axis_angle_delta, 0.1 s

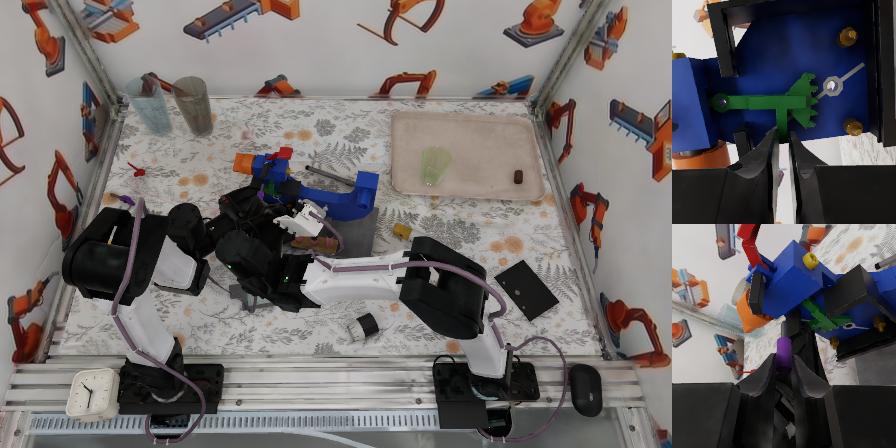R 300 132 198, 99 -6 -10, -11 -64 -76, 11. L 373 154 131, 64 -76 -8, 2 12 -99, 7. Camera -172 7 954, 49 -2 -87, -1 -100 2

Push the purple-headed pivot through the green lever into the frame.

right position: 1.3 -0.6 -1.5; rotation: -0.82 -0.09 -0.56 3.3; gripper: 0.0
left position: 0.0 0.0 0.0; rotation: -0.11 0.37 -0.92 0.1; gripper: 0.0
